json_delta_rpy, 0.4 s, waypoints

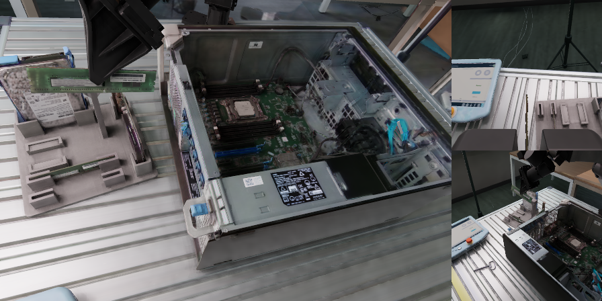R 546 19 249, 64 -48 -60, -69 -70 -18, 0. Camera 751 198 476, -60 -5 -80, -32 93 18

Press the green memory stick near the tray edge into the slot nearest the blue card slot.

{"arm": {"position": {"x": -105.1, "y": 113.5, "z": 4.0}, "rotation": {"roll": 3.7, "pitch": 4.6, "yaw": -5.6}}}
